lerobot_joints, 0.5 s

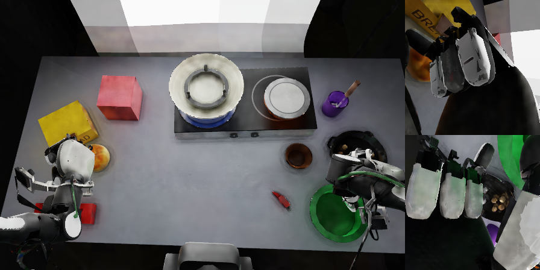R joints -44 -54 55 -44 -78 34, 278 -388 53, -10 19 -98, -40 89 21, 37, tips 44 103 67, 46 40 74, 26 75 5, 39 74 -10, 51 73 -28. L joints 74 -46 42 123 66 -36, 359 405 90, 12 56 -82, 97 -23 -1, 0, tips 21 -84 72, 19 -57 73, 18 -73 13, 35 -73 3, 51 -72 -7. Camera 150 -8 870, 36 4 -93, 2 -100 -4
{"right_j1.pos": -44.4, "right_j2.pos": -54.4, "right_j3.pos": 55.3, "right_j4.pos": -43.6, "right_j5.pos": -78.2, "right_j6.pos": 33.8, "right_grip.pos": 38, "right_thumb_x.pos": 43.7, "right_thumb_y.pos": 102.9, "right_thumb_z.pos": 67.2, "right_index_x.pos": 46.5, "right_index_y.pos": 39.9, "right_index_z.pos": 73.5, "right_middle_x.pos": 25.7, "right_middle_y.pos": 74.6, "right_middle_z.pos": 4.9, "right_ring_x.pos": 39.1, "right_ring_y.pos": 74.2, "right_ring_z.pos": -9.8, "right_little_x.pos": 51.4, "right_little_y.pos": 73.0, "right_little_z.pos": -27.9, "left_j1.pos": 74.2, "left_j2.pos": -46.1, "left_j3.pos": 42.0, "left_j4.pos": 122.8, "left_j5.pos": 66.0, "left_j6.pos": -36.1, "left_grip.pos": 0, "left_thumb_x.pos": 20.8, "left_thumb_y.pos": -83.7, "left_thumb_z.pos": 72.0, "left_index_x.pos": 19.5, "left_index_y.pos": -57.0, "left_index_z.pos": 72.9, "left_middle_x.pos": 17.5, "left_middle_y.pos": -73.0, "left_middle_z.pos": 13.2, "left_ring_x.pos": 34.6, "left_ring_y.pos": -72.6, "left_ring_z.pos": 2.8, "left_little_x.pos": 51.3, "left_little_y.pos": -71.7, "left_little_z.pos": -7.1}

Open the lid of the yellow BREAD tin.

{"right_j1.pos": -41.0, "right_j2.pos": -51.0, "right_j3.pos": 53.6, "right_j4.pos": -42.7, "right_j5.pos": -79.7, "right_j6.pos": 30.7, "right_grip.pos": 44, "right_thumb_x.pos": 43.7, "right_thumb_y.pos": 102.6, "right_thumb_z.pos": 67.1, "right_index_x.pos": 46.5, "right_index_y.pos": 40.3, "right_index_z.pos": 73.5, "right_middle_x.pos": 25.7, "right_middle_y.pos": 74.6, "right_middle_z.pos": 4.9, "right_ring_x.pos": 39.1, "right_ring_y.pos": 74.2, "right_ring_z.pos": -9.8, "right_little_x.pos": 51.4, "right_little_y.pos": 73.0, "right_little_z.pos": -27.9, "left_j1.pos": 74.2, "left_j2.pos": -46.1, "left_j3.pos": 42.0, "left_j4.pos": 122.8, "left_j5.pos": 66.0, "left_j6.pos": -36.1, "left_grip.pos": 0, "left_thumb_x.pos": 20.9, "left_thumb_y.pos": -83.6, "left_thumb_z.pos": 71.8, "left_index_x.pos": 19.5, "left_index_y.pos": -56.9, "left_index_z.pos": 72.9, "left_middle_x.pos": 17.5, "left_middle_y.pos": -73.0, "left_middle_z.pos": 13.2, "left_ring_x.pos": 34.6, "left_ring_y.pos": -72.6, "left_ring_z.pos": 2.8, "left_little_x.pos": 51.3, "left_little_y.pos": -71.7, "left_little_z.pos": -7.1}
